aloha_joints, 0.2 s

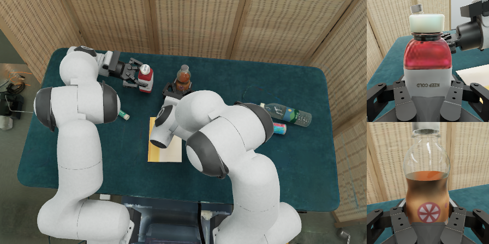R joints 28 31 9 -126 -125 113 116, 601 7 121, 95 -22 -20, -24 -97 -6, 56. L joints 0 48 19 -93 -74 80 106, 607 171 132, -10 -96 -27, -99 13 -9, 53. Camera -22 -26 1188, 38 2 -93, 7 -100 1
[-0.004, 0.830, 0.325, -1.618, -1.298, 1.401, 1.842, 0.62, 0.481, 0.537, 0.164, -2.200, -2.188, 1.966, 2.025, 0.66]

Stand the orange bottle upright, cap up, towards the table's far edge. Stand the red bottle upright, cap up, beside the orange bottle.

[0.053, 0.928, 0.280, -1.548, -1.373, 1.344, 1.759, 0.16, 0.498, 0.637, 0.128, -2.131, -2.303, 1.894, 2.053, 0.19]
